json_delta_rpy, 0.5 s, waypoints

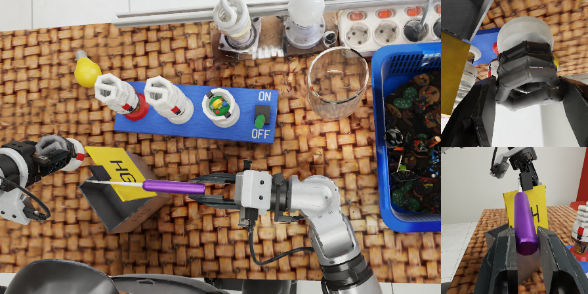R 182 -42 193, 4 100 8, 100 -4 -1, 18. L 238 201 184, 41 -13 -90, 24 97 -3, 52. Camera 145 -202 853, 15 19 -97, 4 -98 -18

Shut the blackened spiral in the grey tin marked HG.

{"right": {"grip": 0.04}, "left": {"position": {"x": -74.5, "y": -52.8, "z": -3.7}, "rotation": {"roll": -5.1, "pitch": 0.3, "yaw": -3.6}, "grip": 0.50}}
